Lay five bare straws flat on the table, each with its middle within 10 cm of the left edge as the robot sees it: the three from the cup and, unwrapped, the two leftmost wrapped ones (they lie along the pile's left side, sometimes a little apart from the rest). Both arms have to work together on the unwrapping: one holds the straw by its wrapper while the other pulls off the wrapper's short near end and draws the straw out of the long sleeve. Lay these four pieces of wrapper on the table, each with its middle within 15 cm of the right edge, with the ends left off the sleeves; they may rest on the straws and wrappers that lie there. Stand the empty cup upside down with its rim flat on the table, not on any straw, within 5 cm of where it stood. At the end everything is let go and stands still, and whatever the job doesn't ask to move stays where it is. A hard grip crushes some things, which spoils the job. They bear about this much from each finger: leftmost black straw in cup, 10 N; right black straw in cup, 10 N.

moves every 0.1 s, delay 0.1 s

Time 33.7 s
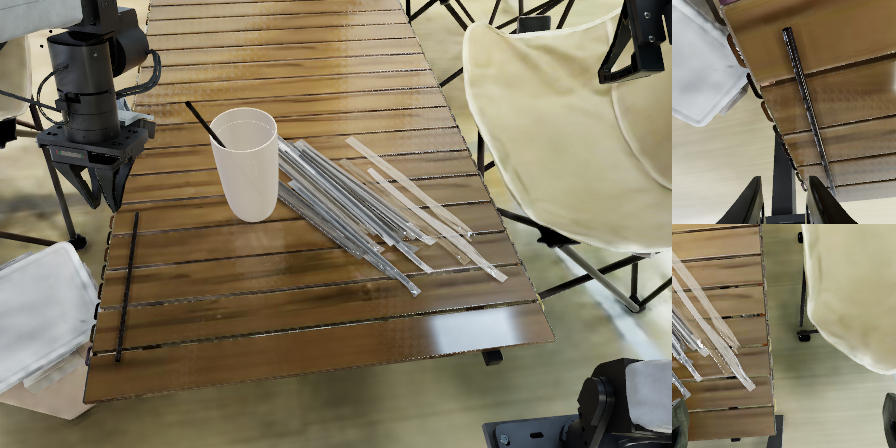C553 R578568347493589545599502510098 L433620342490594467598503479023

L492470481505563506500
L496473488505563508500
L505475498506563509500
L511475503507563510500
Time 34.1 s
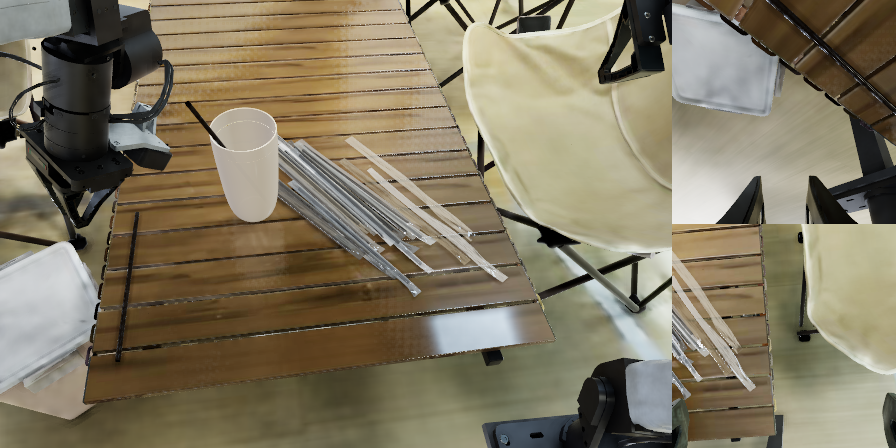C553 R578568347493589545599502510098 L431612332469593480569508428023

L520475510508562511500
L526474514509561512500
L536472519512560514500
L544470522514559515500
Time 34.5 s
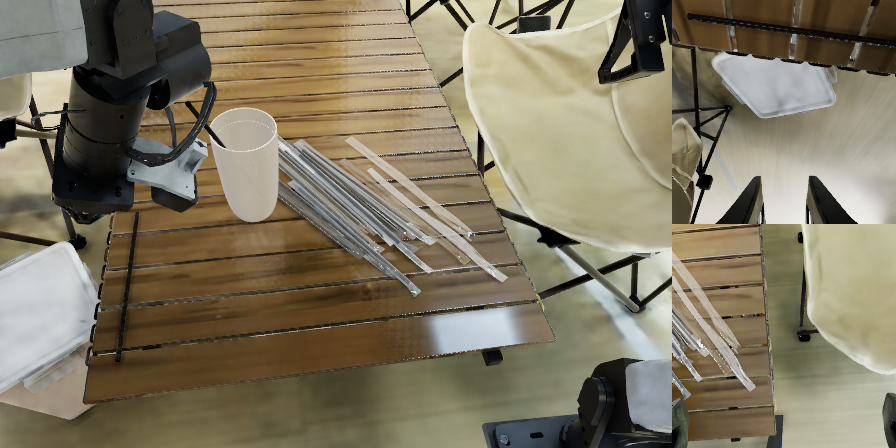C553 R578568347493589545599502510098 L438606331455589508513515402023

L554466526517557516500
L561462529520555517500
L563458535524548519500
L562453539528542520500
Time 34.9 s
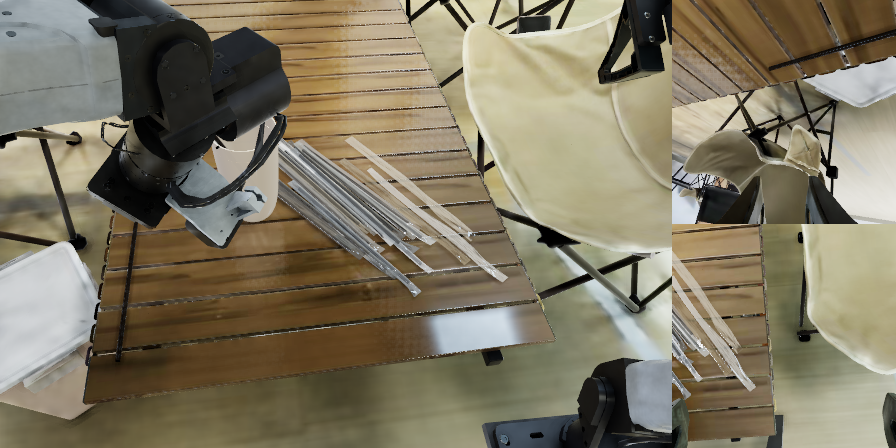C553 R578568347493589545599502510098 L454599335457579544454523414023

L547455538527529517500
L536459537525520513500
L523469528518511508500
L516477520513506503500
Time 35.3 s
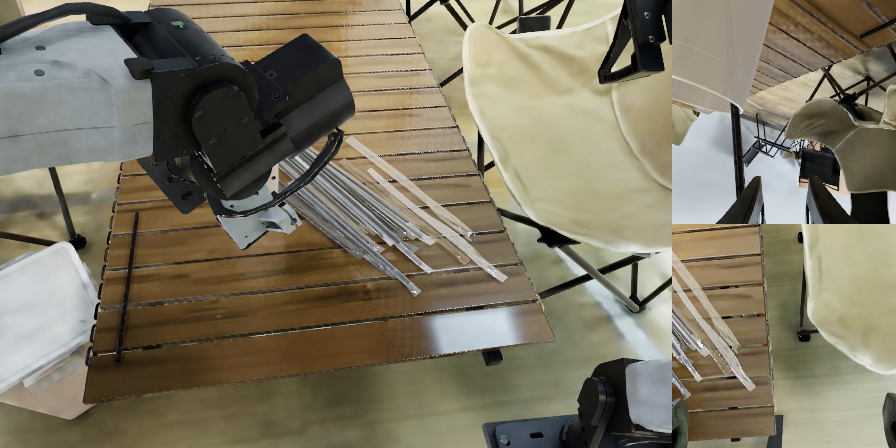C553 R578568347493589545599502510098 L466591342463561570425526439023

L512483513509503500500
L510486510507502498500
L510487508506501498500
L510488508506501497500
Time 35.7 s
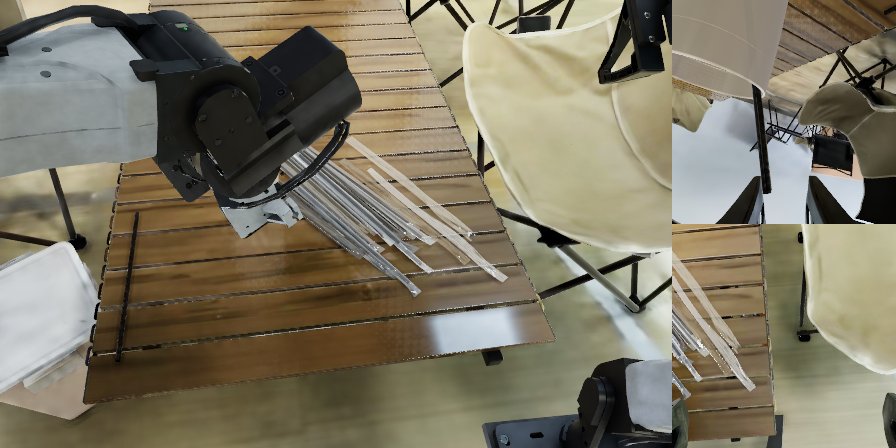C553 R578568347493589545599502510098 L467589345463556574423525442023

L510488507505501497500
L509488507505501496500
L509488507505501496500
L509488507505501497500
L510488506505501497500
L510488506505501497500
L509488506505501497500
